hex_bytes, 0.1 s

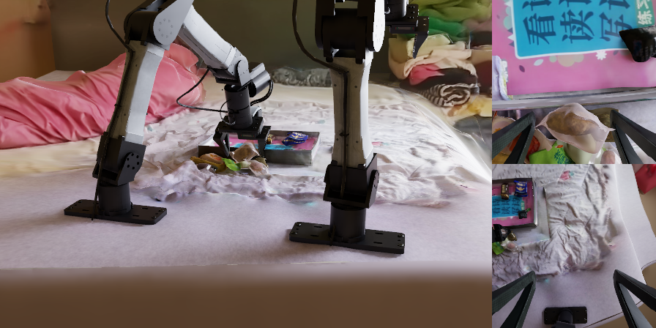R 293 110 1148, 14 88 46, 96 -1 -28, 98. L -5 386 1369, 10 93 34, 96 -1 -26, 90. Camera 420, 0 29 96, 100 0 0

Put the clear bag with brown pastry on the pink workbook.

800800800800800800000800800800800800800236
